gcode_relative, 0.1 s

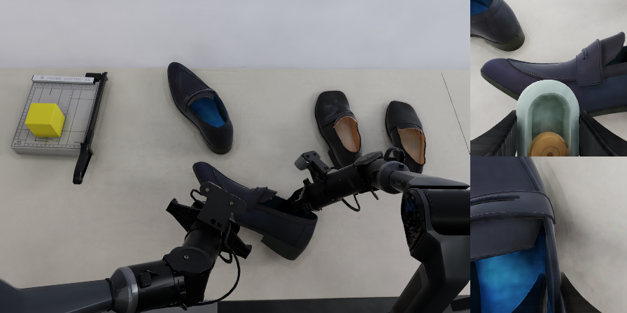R 281 -151 51, -9 74 -66, 47 -56 -69, 7. L 233 2 166, 66 -21 -72, -50 -84 -21, 42. Camera -11 3 859, 47 -5 -88, -4 -100 4

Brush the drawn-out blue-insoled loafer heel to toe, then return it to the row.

T1 G91 G1 X0.0 Y0.0 Z0.0 A0.0 B0.0 C0.0 S0.0
T2 G91 G1 X-0.7 Y-6.5 Z-1.7 A0.4 B-0.4 C-0.4 S0.1
